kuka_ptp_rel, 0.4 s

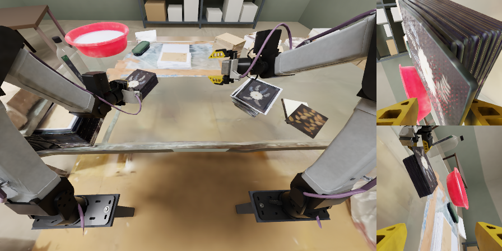R joints 6 110 69 16 -66 -93, 441 -106 200, 25 95 -17, 39 6 92, 63. L joints -4 114 43 47 2 97, 483 277 67, 91 -9 -40, -38 14 -91, 40. Camera -18 -3 461, 58 -2 -81, -2 -100 1

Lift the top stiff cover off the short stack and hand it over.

R: GRIP(62.4)
L: PTP_REL {A1 -0.04, A2 -4.10, A3 3.08, A4 -7.22, A5 -0.03, A6 -0.06}
L: GRIP(5.2)
